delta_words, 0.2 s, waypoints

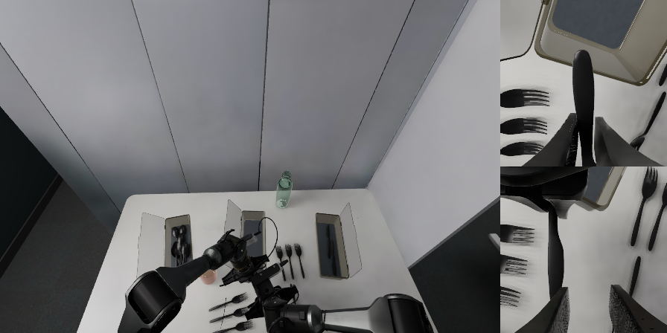R 66 838 223, 0 90 44, 90 -20 39, 29. L 8 880 291, 24 97 -7, 89 -19 42, 9. Camera 976, 0 73 68, 100 -1 0

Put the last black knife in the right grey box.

R left 20 down 10 near 14 ccw 4 open 1 L right 2 down 1 away 8 tipaway 1 ccw 1 close 9
